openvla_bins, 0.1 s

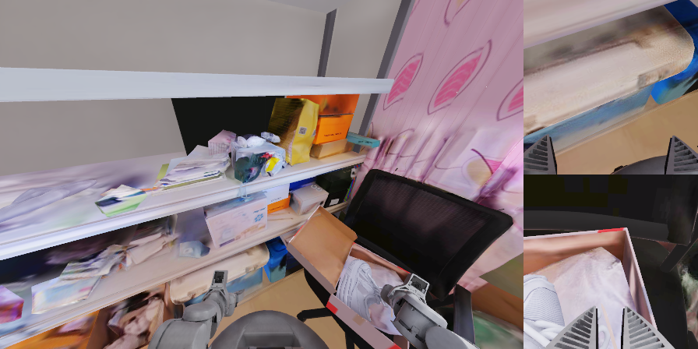R 533 474 583, 52 42 74, 64 38 -67, 26. L -140 495 618, 1 47 88, 100 1 -1, 119. Base. Camera 891, 0 -86 -50

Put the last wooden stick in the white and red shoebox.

129 117 120 126 128 127 55 128 128 128 128 128 128 252 128 128 128
